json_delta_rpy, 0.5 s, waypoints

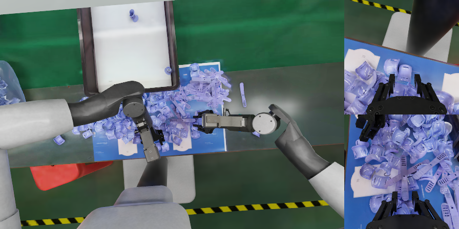R 272 -205 67, 6 71 -70, 100 -9 0, 26. L 191 -37 53, -62 -16 -77, -24 97 0, 36. Camera 305 -104 774, 0 -1 -100, -8 -100 1

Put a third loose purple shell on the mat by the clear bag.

{"right": {"position": {"x": -0.1, "y": 0.0, "z": 0.0}, "grip": 0.38}, "left": {"position": {"x": -2.7, "y": 2.6, "z": -22.9}, "rotation": {"roll": 0.1, "pitch": -0.2, "yaw": 1.0}, "grip": 0.52}}
